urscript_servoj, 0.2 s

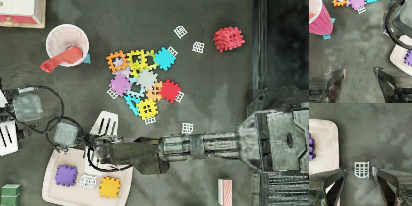R joints 7 33 -1 -9 41 28, -46 59 21, 6 31 -95, 97 -26 -2, 42. L joints -2 -24 56 12 37 -28, 20 204 105, 11 -37 -92, -95 -30 1, 51. Camera 13 3 840, 4 -13 -99, 0 -99 13
servoj([0.1184, 0.5677, -0.0113, -0.1535, 0.7143, 0.4940]) # right
rq_move(43) # right
servoj([-0.0299, -0.4230, 0.9770, 0.2096, 0.6371, -0.4883]) # left
rq_move(0) # left

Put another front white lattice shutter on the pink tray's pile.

servoj([0.1175, 0.5929, -0.0129, -0.1578, 0.7125, 0.5045]) # right
rq_move(42) # right
